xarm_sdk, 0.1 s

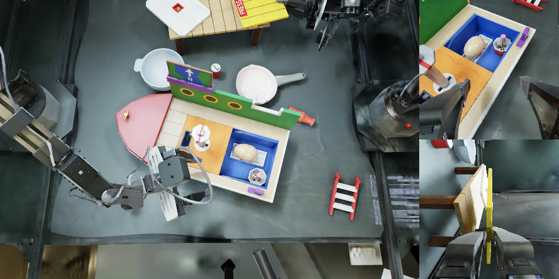R 271 -168 144, 12 99 -10, 2 9 100, 6. L -178 31 114, 26 -81 -53, -95 -31 0, 62. Camera -313 20 825, 30 -1 -95, 0 -100 1
right.set_servo_cartesian([270.9, -167.9, 143.7, 95.6, -0.5, 173.1])
right.set_gripper_position(75)
left.set_servo_cartesian([-177.9, 31.0, 113.9, 179.8, -57.8, -71.9])
left.set_gripper_position(837)

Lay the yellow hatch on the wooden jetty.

right.set_servo_cartesian([283.1, -165.9, 132.3, 92.3, 0.2, 173.5])
right.set_gripper_position(0)
left.set_servo_cartesian([-177.8, 30.9, 114.1, 179.9, -57.9, -72.0])
left.set_gripper_position(848)
